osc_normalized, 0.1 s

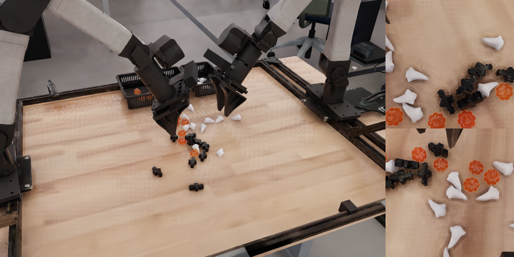R 74 -138 35, -9 62 -78, 99 13 -1, 34. L 36 37 41, -21 -49 -85, -92 38 1, 46. Camera -727 264 595, 77 -29 -57, -35 -94 0

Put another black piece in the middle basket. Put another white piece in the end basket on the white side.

[0.003, 0.003, 0.007, 0.000, 0.000, 0.000, 0.04, -0.001, -0.005, 0.007, -0.006, -0.001, 0.000, -0.27]
